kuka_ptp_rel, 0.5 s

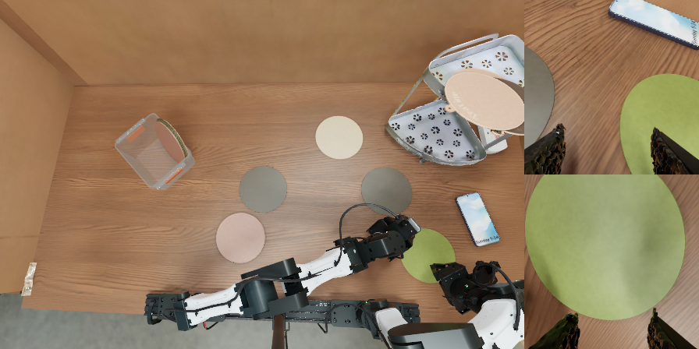R joints -74 81 45 -55 -19 -13, 111 -445 72, 30 6 -95, -83 -48 -29, 42. L joints -70 143 99 14 -5 -17, 233 -368 54, 35 -79 -50, -83 -51 22, 53. Camera 152 -10 945, 27 7 -96, 3 -100 -6

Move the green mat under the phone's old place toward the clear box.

R: PTP_REL {A1 -1.47, A2 8.44, A3 3.58, A4 3.47, A5 3.04, A6 2.74}
R: GRIP(40.7)
L: PTP_REL {A1 0.17, A2 8.05, A3 13.96, A4 -4.67, A5 3.27, A6 4.16}
L: GRIP(53.0)
